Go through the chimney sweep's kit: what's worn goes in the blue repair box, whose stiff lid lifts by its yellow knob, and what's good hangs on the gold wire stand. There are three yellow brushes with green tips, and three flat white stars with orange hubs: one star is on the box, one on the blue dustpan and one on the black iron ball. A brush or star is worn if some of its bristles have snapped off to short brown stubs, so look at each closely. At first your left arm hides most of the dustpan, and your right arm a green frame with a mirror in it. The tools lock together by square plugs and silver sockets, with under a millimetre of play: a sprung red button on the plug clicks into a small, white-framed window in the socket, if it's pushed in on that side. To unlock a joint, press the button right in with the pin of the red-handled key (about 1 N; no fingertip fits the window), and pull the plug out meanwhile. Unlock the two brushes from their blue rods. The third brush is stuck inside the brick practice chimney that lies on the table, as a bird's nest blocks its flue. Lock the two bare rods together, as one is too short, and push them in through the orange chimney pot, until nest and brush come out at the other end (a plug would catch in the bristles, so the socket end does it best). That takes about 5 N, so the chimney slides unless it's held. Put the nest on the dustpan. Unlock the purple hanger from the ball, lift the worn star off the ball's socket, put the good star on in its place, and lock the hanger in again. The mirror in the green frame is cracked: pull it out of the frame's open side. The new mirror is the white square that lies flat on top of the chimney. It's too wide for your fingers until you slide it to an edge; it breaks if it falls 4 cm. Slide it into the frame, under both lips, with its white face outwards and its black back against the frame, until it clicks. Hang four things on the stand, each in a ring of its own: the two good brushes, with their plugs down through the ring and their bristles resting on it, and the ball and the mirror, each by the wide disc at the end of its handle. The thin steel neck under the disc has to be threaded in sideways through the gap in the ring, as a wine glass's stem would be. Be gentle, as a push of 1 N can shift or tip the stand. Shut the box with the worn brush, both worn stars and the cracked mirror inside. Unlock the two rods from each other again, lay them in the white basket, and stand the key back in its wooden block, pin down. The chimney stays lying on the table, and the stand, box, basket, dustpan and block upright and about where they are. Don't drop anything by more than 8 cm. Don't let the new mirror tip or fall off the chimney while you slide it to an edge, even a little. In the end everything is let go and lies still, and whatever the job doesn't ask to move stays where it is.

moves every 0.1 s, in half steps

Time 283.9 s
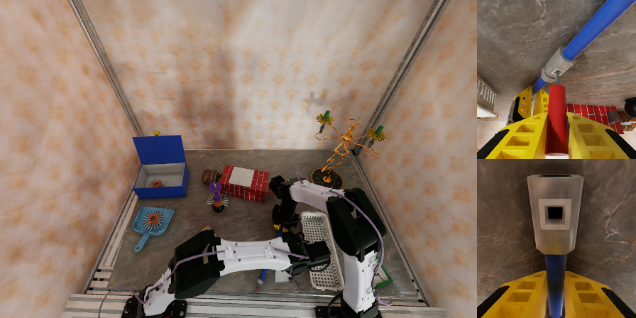C547 R537704345494599487589499455014 L529687323494582557400497494015

R511498525
R512498524
R511498523
R513498527
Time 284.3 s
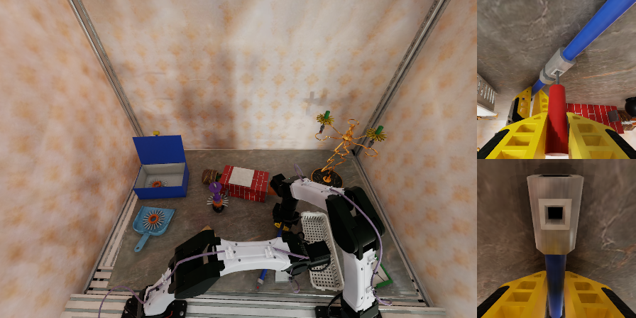C547 R538704346494599486589499455014 L529687323494582557400497494015

R513498527
R511498525
R513498527 L497502498
R511500525
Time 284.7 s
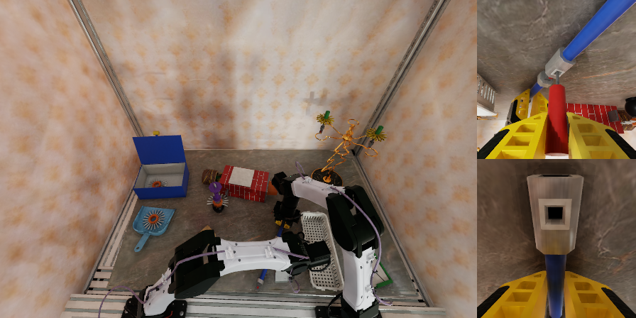C547 R539704349493599486589500455014 L529687323494582557400497494015

R511500523
R509500519
R508500513
R506502512
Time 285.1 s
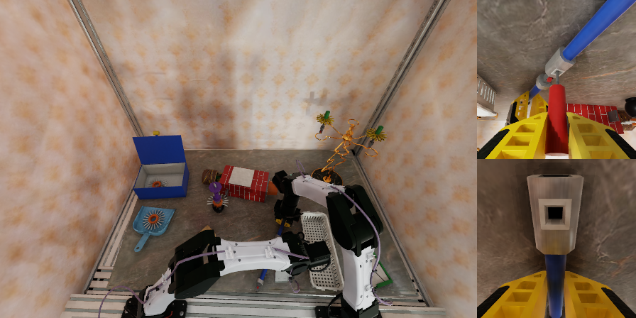C547 R540703350493599486589500455014 L529687323494582557400497494015

R506502512
R505502514
R505502511
R505502506
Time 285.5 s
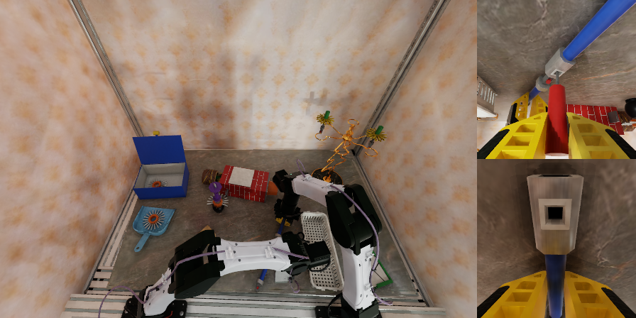C547 R540704351493599486589500455014 L529688323494582557400497494015

hold
hold
hold
hold
R499464502 L502472501502500494490
